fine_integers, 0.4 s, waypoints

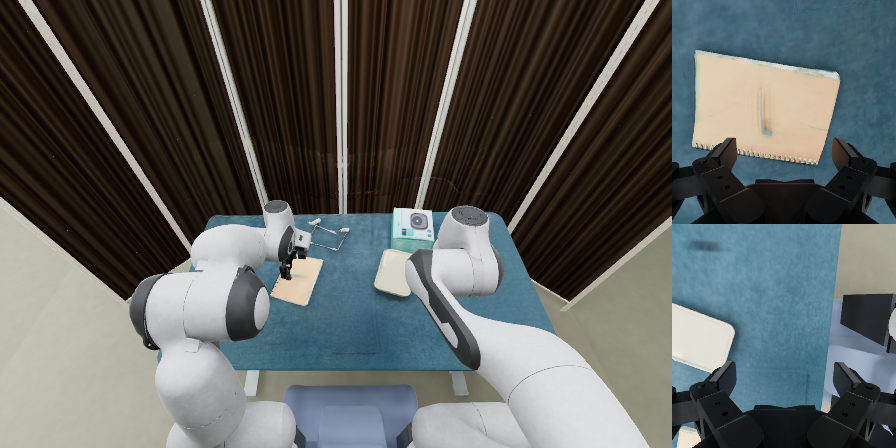R 335 -240 308, 2 0 -100, -100 -3 -2, 85. L 539 210 131, 0 0 -100, -99 13 0, 85. Camera -84 12 1095, 65 2 -76, 0 -100 -3
33542,-24045,30812,-22451,21831,-214,8498,53865,21016,13104,-20773,23566,96,8500

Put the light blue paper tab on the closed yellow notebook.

33539,-24045,30808,-22452,21832,-214,8500,54131,20969,12829,-20713,23651,84,8498
